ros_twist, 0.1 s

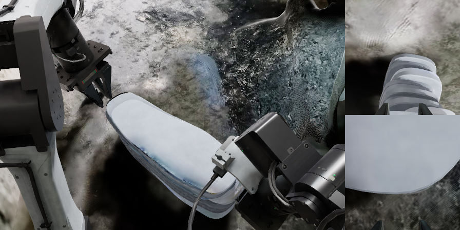R 110 -76 99, 22 28 -94, 79 -61 0, 24. L 304 187 90, -24 -29 -92, 80 -60 -2, 20. Camera -124 5 800, 48 6 -87, 3 -100 -5

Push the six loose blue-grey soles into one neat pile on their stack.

right_twist: {linear: {x: 0.030, y: 0.037, z: 0.011}, angular: {x: 0.04, y: -0.04, z: 0.03}}
right_gripper: {position: 0.024}
left_twist: {linear: {x: -0.010, y: -0.019, z: 0.018}, angular: {x: 0.06, y: -0.07, z: -0.09}}
left_gripper: {position: 0.020}
